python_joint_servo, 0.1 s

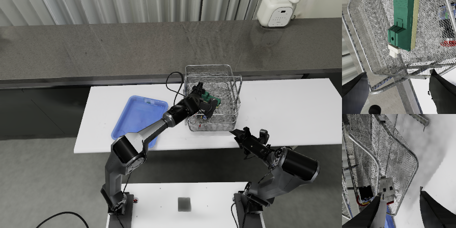R joints -29 87 -14 -70 -54 115, 291 -271 99, 79 42 -44, -40 -20 -90, 36. L joints -51 110 -104 31 50 55, 390 -65 271, 71 -24 -66, -56 37 -74, 65. Camera -165 43 956, 56 1 -83, -1 -100 -2
right.servo_j([-0.513, 1.519, -0.248, -1.227, -0.945, 2.013])
right.gripper.move(0.036)
left.servo_j([-0.888, 1.911, -1.808, 0.543, 0.865, 0.957])
left.gripper.move(0.065)

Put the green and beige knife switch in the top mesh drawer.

left.servo_j([-0.890, 1.929, -1.810, 0.549, 0.863, 0.957])
